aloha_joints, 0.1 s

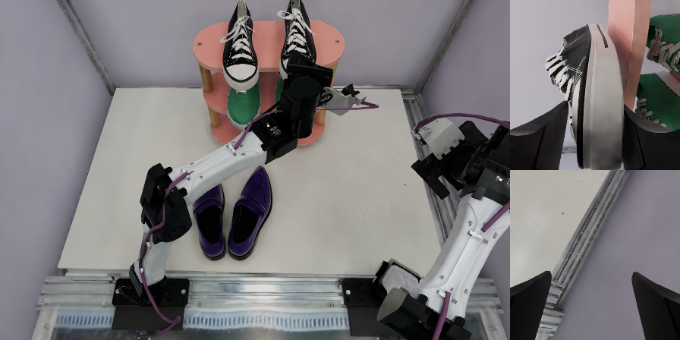R joints -34 57 77 -69 -21 -69, 222 -414 304, 73 -6 -68, 45 -71 55, 88. L joints -55 117 113 3 -42 90, 442 -73 402, 97 -23 -3, -3 1 -100, 48. Camera -165 7 947, 51 2 -86, 1 -100 -2
[-0.956, 2.042, 1.968, 0.044, -0.730, 1.578, 0.54, -0.601, 0.996, 1.348, -1.197, -0.363, -1.202, 0.99]

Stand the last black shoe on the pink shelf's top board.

[-0.933, 2.077, 2.000, 0.009, -0.734, 1.549, 0.05, -0.608, 1.007, 1.341, -1.203, -0.325, -1.199, 1.00]
